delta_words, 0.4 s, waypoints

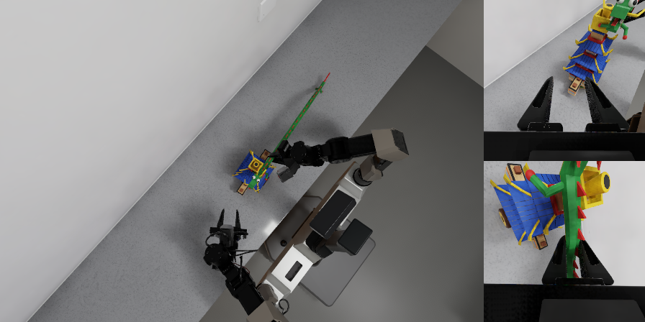R 109 1036 190, -75 65 11, -45 -62 64, 19. L -45 1023 -11, 6 34 94, 100 -2 -5, 45. Camera 1303, 0 99 17, 100 0 0

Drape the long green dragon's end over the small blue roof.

R right 1 down 21 near 1 tipaway 0 close 19 L right 0 tipaway 0 close 1
